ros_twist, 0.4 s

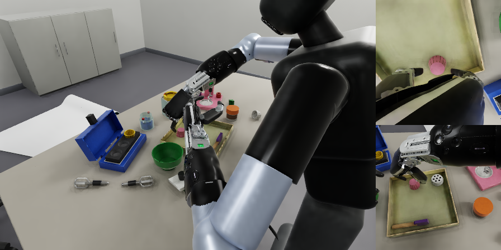R 380 71 37, 0 1 -100, 20 98 1, 49, tips 1 12 146, -9 77 134, -10 40 76, -28 43 76, -45 48 72. L 263 83 187, 4 -98 21, 100 5 3, 47, tips -21 8 142, -11 68 129, 0 49 79, 16 48 69, 34 54 70. Camera -32 591 496, 49 -67 -56, -81 -59 0

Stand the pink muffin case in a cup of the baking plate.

right_twist: {linear: {x: 0.000, y: 0.000, z: -0.013}, angular: {x: 0.00, y: 0.00, z: 0.00}}
right_gripper: {position: 0.055}
right_thumb: {thumb_x: 0.000, thumb_y: 0.000, thumb_z: 0.000}
right_index: {index_x: 0.000, index_y: 0.000, index_z: 0.000}
right_middle: {middle_x: 0.000, middle_y: 0.000, middle_z: 0.000}
right_ring: {ring_x: 0.000, ring_y: 0.000, ring_z: 0.000}
right_little: {little_x: 0.000, little_y: 0.000, little_z: 0.000}
left_twist: {linear: {x: -0.002, y: -0.001, z: 0.000}, angular: {x: 0.00, y: 0.01, z: 0.00}}
left_gripper: {position: 0.052}
left_thumb: {thumb_x: 0.000, thumb_y: 0.000, thumb_z: 0.000}
left_index: {index_x: 0.000, index_y: 0.000, index_z: 0.000}
left_middle: {middle_x: 0.000, middle_y: 0.000, middle_z: 0.000}
left_ring: {ring_x: 0.000, ring_y: 0.000, ring_z: 0.000}
left_little: {little_x: 0.000, little_y: 0.000, little_z: 0.000}
